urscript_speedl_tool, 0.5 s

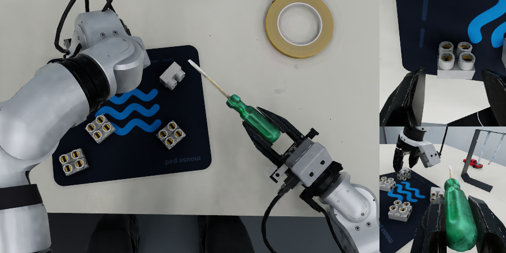R 117 611 95, -73 5 68, 67 -16 73, 23. L -147 687 163, -33 94 -12, 35 0 -94, 55. Camera 728, 4 99 14, 100 -4 0

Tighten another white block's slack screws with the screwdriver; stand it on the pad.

speedl(in_tool([0.000, 0.000, 0.000, 0.00, 0.00, 0.00]), a=5) # right
rq_move(255) # right
speedl(in_tool([0.003, 0.000, 0.023, 0.00, 0.00, 0.00]), a=5) # left
rq_move(77) # left
